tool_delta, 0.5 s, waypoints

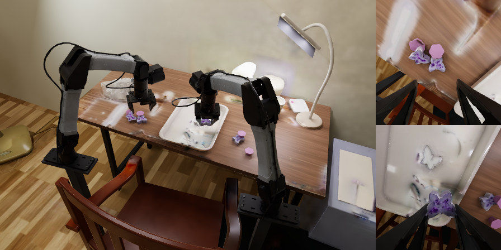R 90 782 908, 0 99 17, 100 0 1, 47. L -197 787 999, -10 98 15, 95 5 29, 75. Camera 872, 1 66 75, 100 -2 0

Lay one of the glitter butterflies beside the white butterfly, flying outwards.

R499481521502500490490 L499497500497500498501
